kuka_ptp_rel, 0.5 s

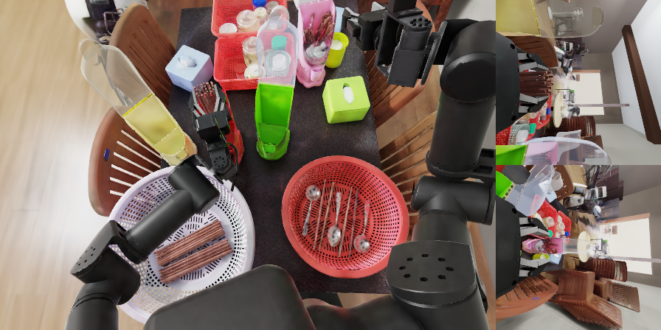R joints -31 -38 -21 -116 -86 81 -52, 543 -419 468, 89 -16 -42, -18 -98 0, 53. L joints -49 17 -77 -86 42 -8 61, 588 -42 323, 99 -9 9, -9 -100 1, 54. Camera 131 -68 937, 34 -2 -94, -32 -94 -10

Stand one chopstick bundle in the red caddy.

R: GRIP(52.5)
L: PTP_REL {A1 6.48, A2 -6.10, A3 0.97, A4 16.44, A5 -4.47, A6 -9.86, A7 -6.15}
L: GRIP(14.0)
